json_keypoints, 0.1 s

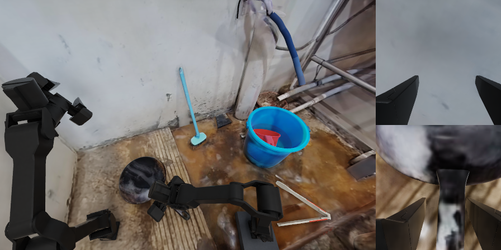R 128 101 35, 31 44 -84, 82 -58 0, 45. L 351 402 455, 94 25 -23, 6 52 85, 63. Camera -95 -11 796, 65 -1 -76, -1 -100 0
{"right": {"points": [90.9, 48.3, 135.7, 101.9, 119.5, 34.5, 154.7, 82.2, 34.6]}, "left": {"points": [238.2, 372.2, 482.0, 353.9, 424.2, 490.2, 348.5, 380.7, 419.4]}}

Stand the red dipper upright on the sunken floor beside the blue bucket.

{"right": {"points": [89.0, 46.8, 139.6, 101.8, 117.8, 38.4, 154.2, 80.1, 39.1]}, "left": {"points": [238.2, 372.3, 481.8, 353.9, 424.5, 490.8, 348.5, 380.4, 418.8]}}
